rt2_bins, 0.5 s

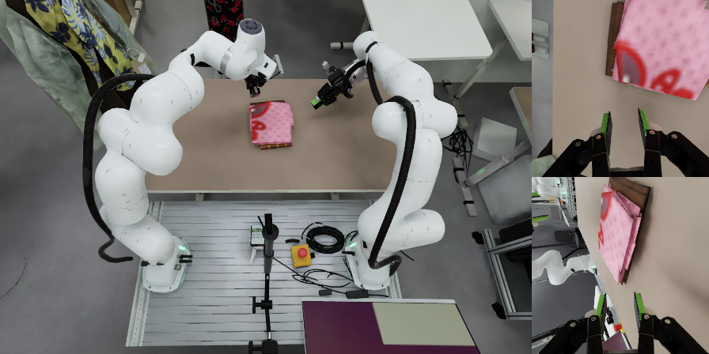R 570 -210 103, -41 78 -47, 22 -42 -88, 40. L 579 62 179, 17 3 -99, -92 -35 -16, 39. Camera -258 16 1129, 43 -1 -90, -1 -100 1

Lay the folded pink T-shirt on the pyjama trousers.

1 128 128 128 128 128 128 139 128 128 128 128 128 128 140
